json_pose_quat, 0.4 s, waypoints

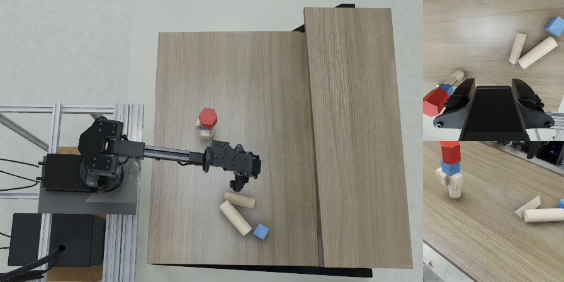R 328 -4 165, -8 10 -99, 0 -100 -10, 56. Camera 283 -190 1198, -1 24 -97, 100 4 0
{"arm": {"position": [0.328, -0.004, 0.165], "rotation": [0.048, -0.998, 0.000, 0.038], "gripper": 0.056}}

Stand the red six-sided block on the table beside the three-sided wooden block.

{"arm": {"position": [0.260, 0.123, 0.177], "rotation": [-0.001, -0.999, 0.045, 0.004]}}
